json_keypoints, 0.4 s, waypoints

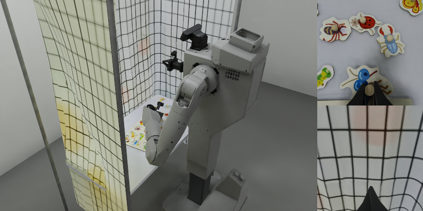R 508 -241 409, 100 2 -2, 2 -100 0, 0. L 404 -51 52, 8 -65 -76, -99 -11 0, 11. Camera -586 1283 1305, 49 -66 -56, -80 -60 0
{"right": {"points": [387.7, -243.9, 412.2, 507.4, -231.0, 409.4, 507.9, -251.0, 409.4]}, "left": {"points": [394.8, 26.5, 142.6, 388.6, -53.2, 51.8, 419.4, -49.7, 52.0]}}

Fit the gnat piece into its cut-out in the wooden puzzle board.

{"right": {"points": [387.7, -243.6, 412.1, 507.4, -230.7, 409.4, 507.9, -250.7, 409.4]}, "left": {"points": [366.6, 182.0, 160.7, 375.8, 103.6, 69.7, 395.1, 108.7, 69.5]}}
